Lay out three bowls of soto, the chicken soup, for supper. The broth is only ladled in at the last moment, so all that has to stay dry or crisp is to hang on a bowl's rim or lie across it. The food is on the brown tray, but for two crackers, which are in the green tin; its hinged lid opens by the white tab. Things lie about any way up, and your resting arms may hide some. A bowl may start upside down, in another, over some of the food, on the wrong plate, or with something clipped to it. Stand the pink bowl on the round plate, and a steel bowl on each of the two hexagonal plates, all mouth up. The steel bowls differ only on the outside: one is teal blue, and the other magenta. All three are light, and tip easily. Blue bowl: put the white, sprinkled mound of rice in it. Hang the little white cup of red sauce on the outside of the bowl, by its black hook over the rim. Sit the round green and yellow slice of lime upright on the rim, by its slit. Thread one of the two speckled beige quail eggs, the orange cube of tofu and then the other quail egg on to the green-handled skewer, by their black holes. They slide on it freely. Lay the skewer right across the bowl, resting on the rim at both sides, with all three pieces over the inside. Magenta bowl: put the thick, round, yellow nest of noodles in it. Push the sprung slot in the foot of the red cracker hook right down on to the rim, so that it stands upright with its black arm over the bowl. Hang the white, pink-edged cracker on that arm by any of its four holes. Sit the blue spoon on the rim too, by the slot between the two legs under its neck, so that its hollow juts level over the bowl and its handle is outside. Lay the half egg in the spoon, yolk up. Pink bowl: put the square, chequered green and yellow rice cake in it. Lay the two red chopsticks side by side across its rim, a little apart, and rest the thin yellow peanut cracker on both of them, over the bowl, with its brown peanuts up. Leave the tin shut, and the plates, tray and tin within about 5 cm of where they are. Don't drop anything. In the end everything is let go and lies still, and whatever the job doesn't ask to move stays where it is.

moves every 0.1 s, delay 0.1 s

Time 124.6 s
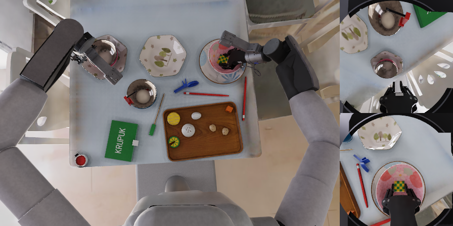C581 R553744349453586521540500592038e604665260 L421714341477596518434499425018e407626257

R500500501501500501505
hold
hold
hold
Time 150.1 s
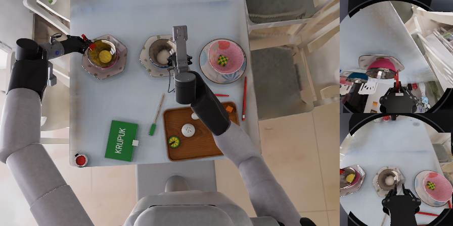C581 R505717344494574567600502506017e561697247 L418728364543571555420502560010e411648259

L500503501
hold
L501501500500500500514
L501500500500500500512
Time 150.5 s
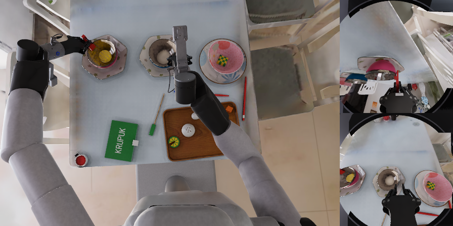C581 R505717344494574567600502506017e561697247 L417729364543571556420502560011e411649259

L501500500500500500509
hold
hold
hold
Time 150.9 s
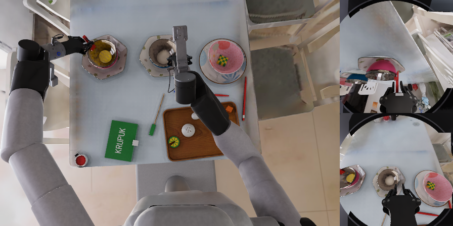C581 R505717344494574567600502506017e563698246 L418729364543571556420502560020e410647259

hold
R495503487500494500492 L497492497
R490505474501488501492 L494485493
R484510455503480502495 L491477491
R481513443504475502500 L491474489
R481516437503473502490 L489468487
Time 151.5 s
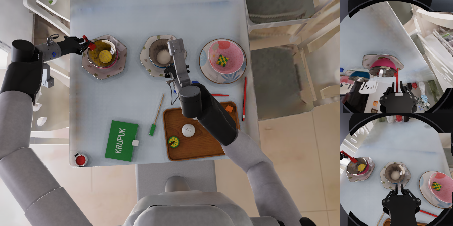C581 R498718329474570566595505532010e575699241 L415722360543571556420502560020e404641254

R482517437503472502490e561488485 L487463484
R482518438504472502500e558482489 L489468487
R484520438504473501500 L492475491
R483523438503473501500 L496487495
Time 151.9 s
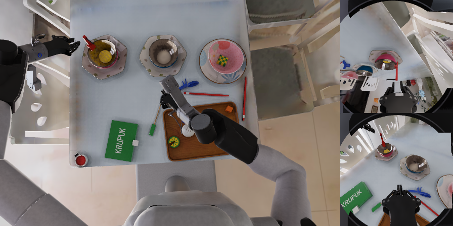C581 R489724304446564554574505567000e595695235 L411710355543571556420502560020e397633248

R482525439504473501500 L498495499
R483526440504474501500
R483527440503474502500
R483526444503475502500e507496498
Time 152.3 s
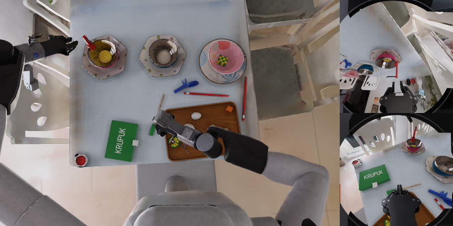C581 R480733278426559532542503591000e605688234 L411709355543571556420501560020e396632246

R485526448503477501500e500500498
R488520459501483501500
R492515471501488500500
R495506488501494500500
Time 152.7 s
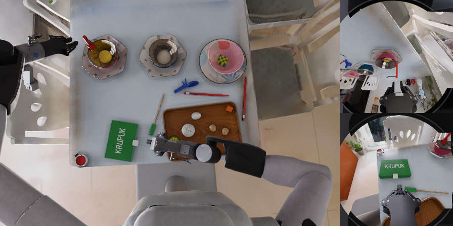C581 R476742262419557514517499599000e607688234 L411709355543571556420502560020e396632246

R498501496
hold
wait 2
R490506501
R481513502
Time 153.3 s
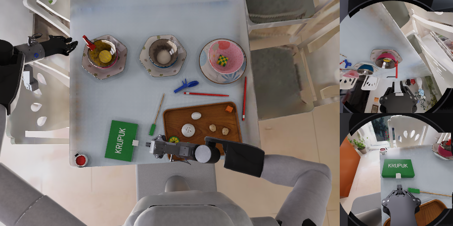C581 R474743261419557513515499599000e604689235 L411709355543571556420502560020e396632246

R478515502
R479513502
R484509502
R488507501
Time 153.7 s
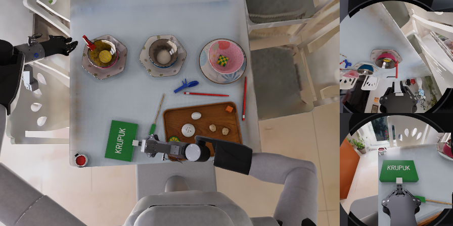C581 R466748262419557512515500599000e598693237 L411709355543571556420502560020e396632246

R491491502
R493474501
R489462502
R485458504e490504502
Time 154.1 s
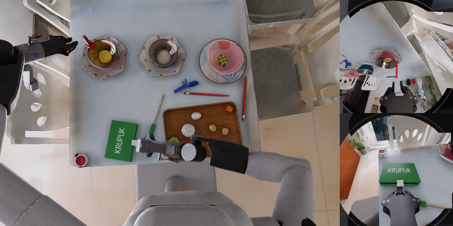C581 R464742262420558512515500599000e594694238 L411709355543571556420502560020e396632246

R480459505e483508503
R476460504
R472464503
R469465506
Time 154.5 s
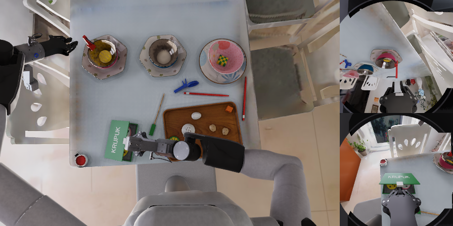C581 R455727263420558512515500599000e586696241 L411709355543571556420502560020e396632246

R465471506
R462477507
R459484507
R458489508
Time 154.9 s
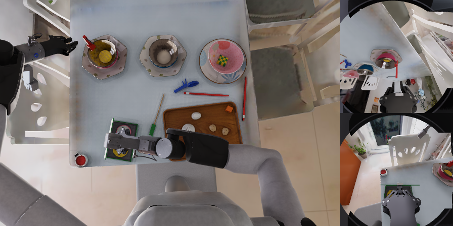C581 R440718265419557512515500599000e572697245 L411709355543571556420502560020e396632246

R466495506
R474499504
R481503503
R485503503
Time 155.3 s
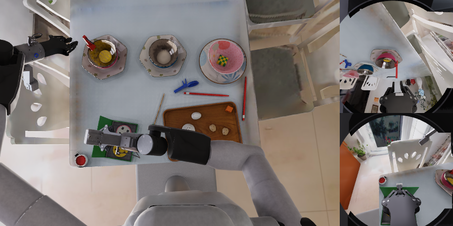C581 R429718267419557512515500599000e561697248 L411709355543571556420502560020e396632246

R492501502
R497500500
hold
hold
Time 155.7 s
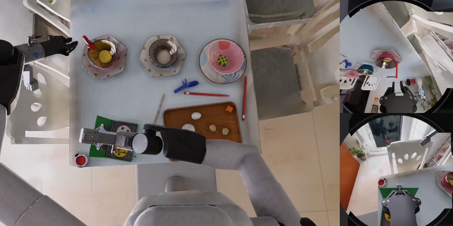C581 R427718268419557513515500599000e560696248 L411709355543571556420502560020e396632246

R511494498
R523487496
R540489502502495498514
R551495509504490495508
R561502520508487491506
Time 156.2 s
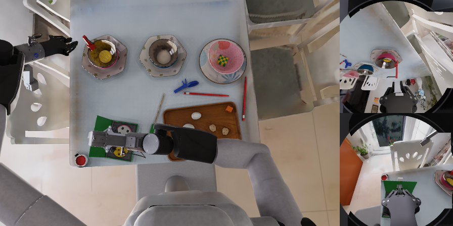C581 R441715267420559506506498600009e571692252 L411709355543571556420502560020e396632246

R564505524510484489500
R566506526511483488507
R566506527511483489507
R566506526510483489505
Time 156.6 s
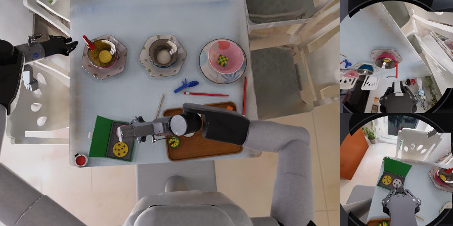C581 R467717274429570494479486597013e591674261 L411709355543571556420502560020e396632246

R567506525510483488500
R566506526510484488508
R565507525509484489508e526475492
R565508524509483489505e523482489
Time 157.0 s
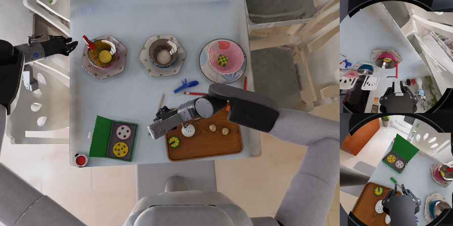C581 R493720281444582487450480584020e605659262 L411709355543571556420502560020e396632246

R564509523508484489500
R563510523508484489500
R564512522508483489500
R564514522508484490500
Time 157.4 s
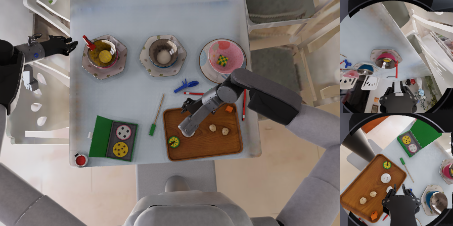C581 R519724290462591484427480565021e612653258 L411709355543571556420502560020e396632246

R563515521508484490500
R563515520508484489500
R563514520508484489500
R563514519508483489500e510485492
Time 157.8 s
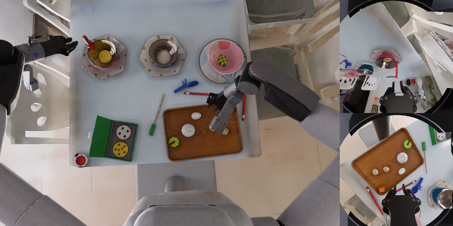C581 R545731298479597489410486541021e617648254 L411709355543571556420502560020e396632246

R563515519507483489500e509486492
R560513519507484490500
R557512517507486491500
R543510511505490493500
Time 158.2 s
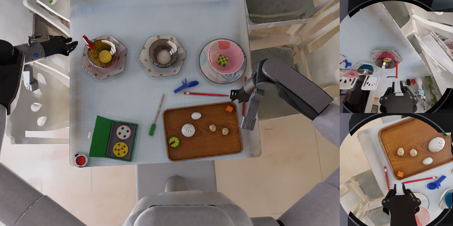C581 R570736306496600497401497516021e620645251 L411709355543571556420502560020e396632246

R529508507503493495500
R513505502501497498500
R505502499
hold
